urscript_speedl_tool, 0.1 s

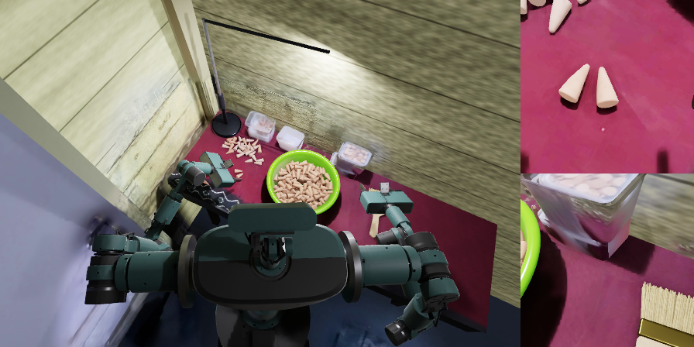R 434 1051 482, -3 58 82, 100 2 2, 86. L -105 1168 607, 56 76 34, 51 2 -86, 86. Camera 1237, 1 89 45, 100 -1 0

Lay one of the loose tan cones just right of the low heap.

speedl(in_tool([0.000, 0.000, 0.000, 0.00, 0.00, 0.00]), a=5) # right
rq_move(0) # right
speedl(in_tool([0.003, 0.007, 0.000, 0.00, 0.00, 0.00]), a=5) # left
rq_move(0) # left
